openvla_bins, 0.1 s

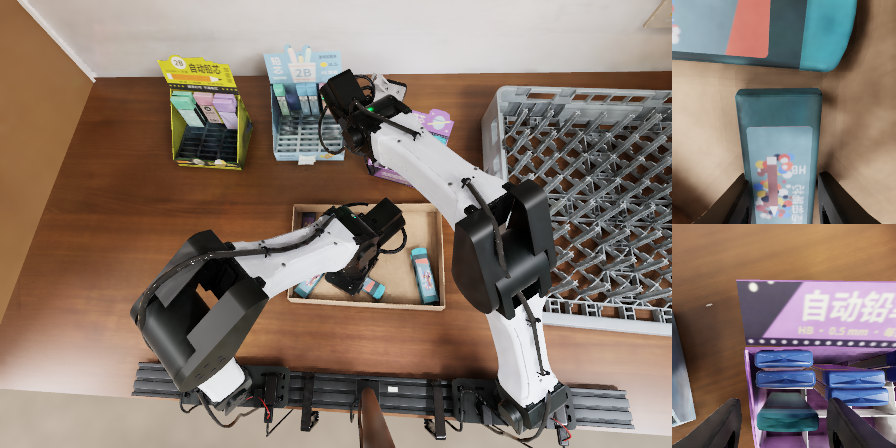R 95 -185 739, 30 -26 92, 93 32 -21, 43. L 37 107 747, 8 38 92, 53 -80 28, 30. Camera 750, -7 -37 -93

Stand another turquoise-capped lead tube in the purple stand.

126 130 121 128 127 128 122 128 123 121 129 128 128 52
